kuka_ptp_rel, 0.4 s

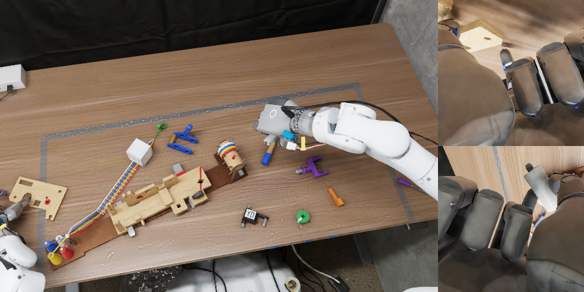R joints -24 -63 -30 -125 -37 16 51, 518 -150 219, 23 -26 -94, -84 -54 -6, 18, tips -59 -150 230, -57 -176 231, -30 -145 134, -9 -147 130, 10 -154 122. L joints 59 43 2 -77 14 20 8, 568 577 13, 47 -18 -86, 40 92 3, 56, tips -67 136 226, -67 204 227, -30 153 127, -9 155 123, 10 161 115. Camera 47 80 1131, 46 -9 -88, -19 -98 0

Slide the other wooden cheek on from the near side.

R: GRIP(0.0)
L: PTP_REL {A1 -0.80, A2 -0.34, A3 0.54, A4 1.35, A5 0.21, A6 -0.67, A7 0.23}
L: GRIP(42.8)
L: SET_thumb({thumb_x 2.5, thumb_y 5.7, thumb_z -0.4})
L: SET_index({index_x 1.7, index_y -4.2, index_z -0.1})
